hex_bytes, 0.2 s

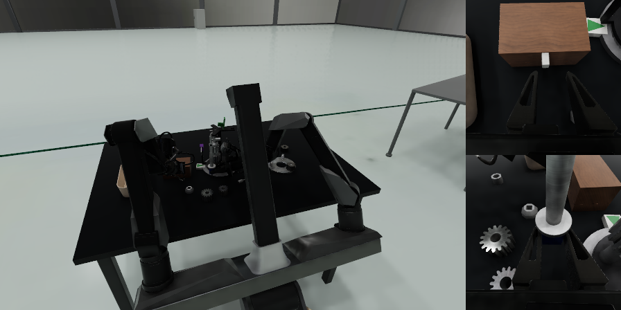R -86 600 844, -95 30 -2, -3 -2 100, 22. L -245 601 847, -3 64 77, 100 -1 4, 32. Camera 680, 0 53 85, 100 0 0

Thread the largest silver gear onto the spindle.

800800800800800800FFF7B58A774C6AF82E8E543C
